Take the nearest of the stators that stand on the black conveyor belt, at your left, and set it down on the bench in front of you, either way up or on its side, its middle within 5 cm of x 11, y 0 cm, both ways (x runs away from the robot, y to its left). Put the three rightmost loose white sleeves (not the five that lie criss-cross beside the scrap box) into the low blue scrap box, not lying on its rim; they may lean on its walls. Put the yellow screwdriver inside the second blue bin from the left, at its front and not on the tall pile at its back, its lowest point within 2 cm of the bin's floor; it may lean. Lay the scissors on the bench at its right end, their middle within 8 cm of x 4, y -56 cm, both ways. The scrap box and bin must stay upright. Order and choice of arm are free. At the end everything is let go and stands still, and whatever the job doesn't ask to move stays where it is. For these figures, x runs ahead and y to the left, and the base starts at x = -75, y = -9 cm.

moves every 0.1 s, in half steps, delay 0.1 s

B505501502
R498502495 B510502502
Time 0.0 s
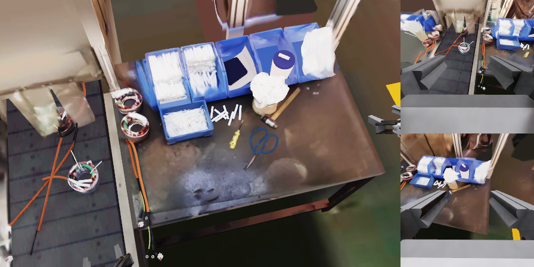C567 R637776385469568566592503540074e696728260 L428784284470565570593503537075e482730153 E500552

R498502495 B514503501
B518505501
B519505501
B520506502
B520505502
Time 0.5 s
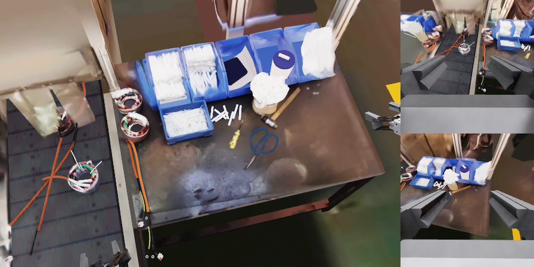C567 R635776389469568566592503540074e694728263 L426784288470565570593503538075e480730156 E500552

B520505501
B520505501
B520506502
B519506502
B519506502
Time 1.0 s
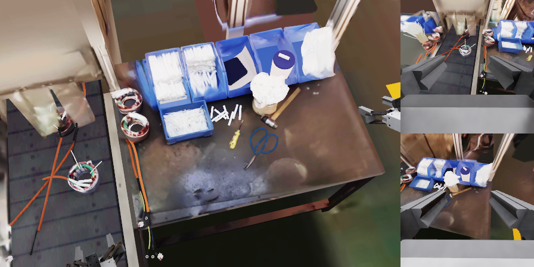C567 R630776394469568566592503540074e690728268 L422784292470565570593503538075e476730161 E500552

B519505502
B520505501
B520505501
B520505502
B520505502
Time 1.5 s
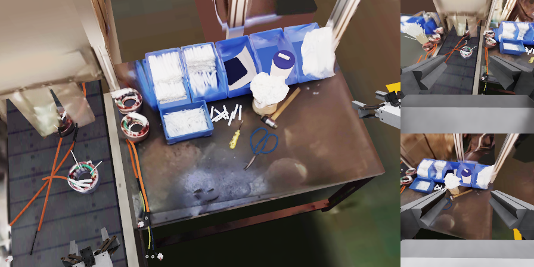C567 R626776399469568566591503540074e686728274 L418784297469565570592503538075e472730165 E500552

B520506502
B520506502
B520506502
B520505501
B520505501
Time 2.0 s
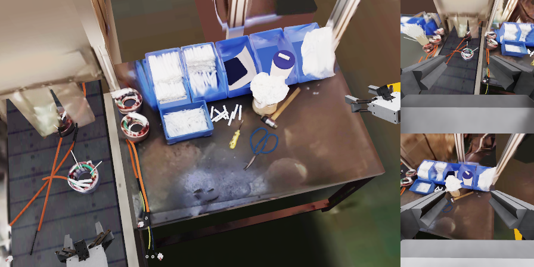C567 R621776404468568566591503541074e682728279 L413784301469565570592503539075e469730169 E500552

B520505501
B519505502
B519505502
B519505502
B520506502
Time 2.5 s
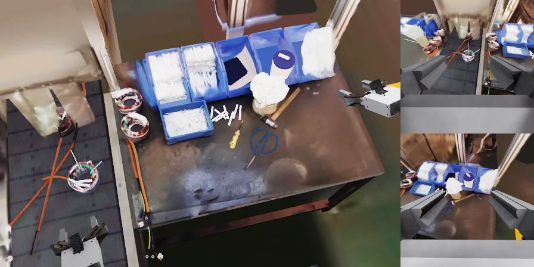C567 R617776409468568566591503541074e678728284 L409784305469565569592503539075e465730174 E500552

B520506502
B520506502
B520505502
B520505502
B520505501
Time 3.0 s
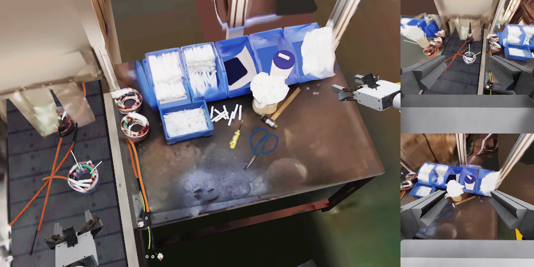C567 R613776414468568566591503541074e674728289 L405784309469565569592503539075e461730178 E500552

B520505501
B520505501
B519506502
B519506502
B519506502
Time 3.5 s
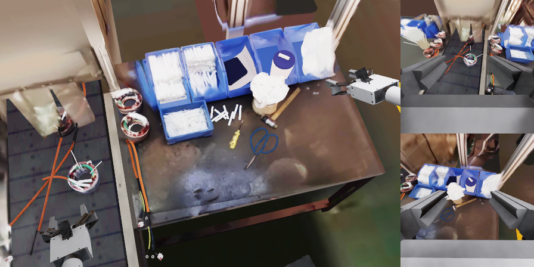C567 R608776418468568566591503542074e670728294 L401784313468565569592503539075e458730182 E500552

B520505502
B520505502
B520505501
B520505501
B520505502
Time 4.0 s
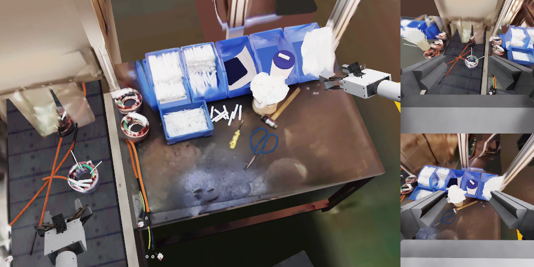C567 R604776423467568565591503542074e666728299 L397784317468565569592503540075e454730187 E500552

B520505502
B520505502
B520506502
B520506501
B520506501
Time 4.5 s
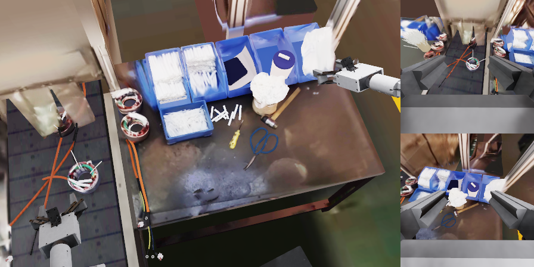C567 R599776428467568565591503542074e662728304 L393784322468565569592503540075e451730191 E500552

B519505501
B519505502
B519505502
B520505502
B520505502
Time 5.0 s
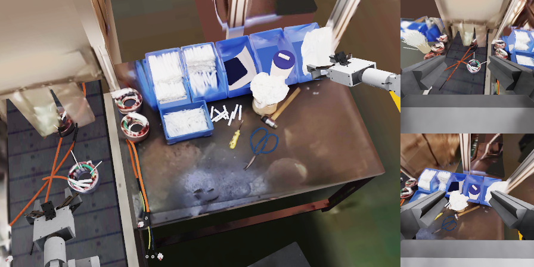C567 R595776433467568565590503543074e658728309 L389784326468565569591503540075e447730195 E500552

B520505502
B520506502
B520506501
B520506501
B520505502
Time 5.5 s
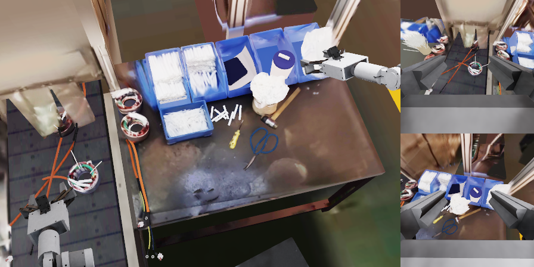C567 R590776438467568565590503543074e654728314 L385784330467565569591503541075e443730200 E500552

B520505502
B520505502
B520505502
B520505501
B519505501
